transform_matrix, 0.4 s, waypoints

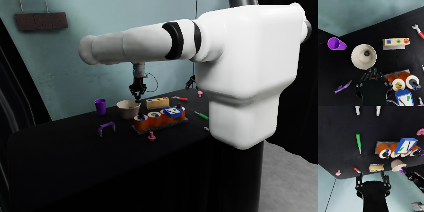R 435 -175 167, 45 17 -88, -9 98 15, 71. L 551 96 133, 35 -7 -93, -23 -97 -1, 15. Camera -438 532 525, 80 -46 -39, -50 -87 -1
right matrix: -0.890 -0.092 0.447 0.435 -0.014 0.985 0.174 -0.175 -0.457 0.148 -0.877 0.167; gripper: 0.071
left matrix: 0.909 -0.229 0.349 0.551 -0.218 -0.973 -0.073 0.096 0.357 -0.010 -0.934 0.133; gripper: 0.015

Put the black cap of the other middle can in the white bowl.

right matrix: -0.890 -0.090 0.447 0.435 -0.013 0.985 0.173 -0.175 -0.456 0.148 -0.878 0.167; gripper: 0.072
left matrix: 0.935 -0.199 0.294 0.594 -0.190 -0.980 -0.059 0.133 0.300 -0.001 -0.954 0.109; gripper: 0.000
